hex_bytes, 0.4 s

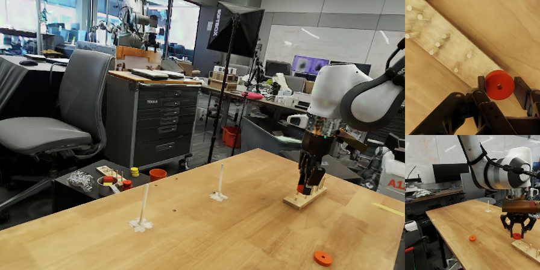R 341 319 676, 2 100 3, -8 4 -100, 36. Camera 385, 4 29 96, 99 -14 0

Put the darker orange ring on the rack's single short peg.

7DC78483F7FE8027F3FEF
